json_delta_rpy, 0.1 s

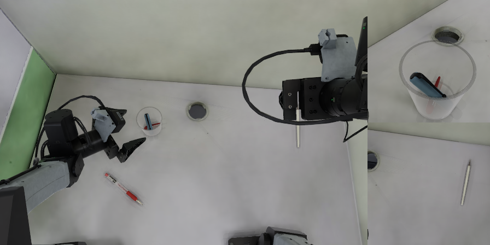R 279 -270 311, 47 0 -88, 2 -100 1, 98. L 333 106 79, 48 -79 -39, -85 -52 1, 98. Camera 63 -19 765, 37 -2 -93, -7 -100 0

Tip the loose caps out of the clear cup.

{"left": {"position": {"x": 0.1, "y": -0.4, "z": 0.1}}}
